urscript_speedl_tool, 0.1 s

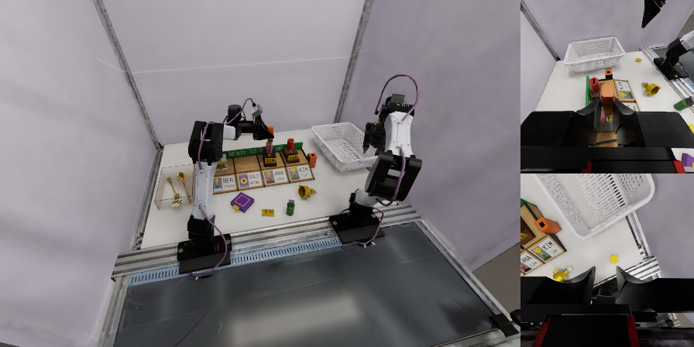R 462 528 714, 16 82 54, 96 0 -28, 44. L 52 543 870, 100 5 4, 4 3 -100, 20. Camera 756, 0 68 74, 100 0 0

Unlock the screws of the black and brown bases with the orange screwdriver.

speedl(in_tool([0.000, 0.000, 0.000, 0.00, 0.00, 0.00]), a=5) # right
rq_move(129) # right
speedl(in_tool([-0.004, -0.002, 0.001, 0.00, 0.00, 0.00]), a=5) # left
rq_move(255) # left
